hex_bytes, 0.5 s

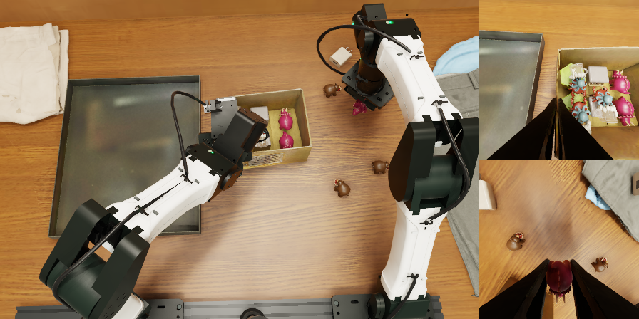R 276 810 434, 17 98 3, 70 -10 -71, 31. L -39 808 351, -6 76 65, 100 1 8, 5. Camera 898, -1 94 34, 100 1 0

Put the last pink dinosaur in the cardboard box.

662685686814838510FFF800800800800800800FFF
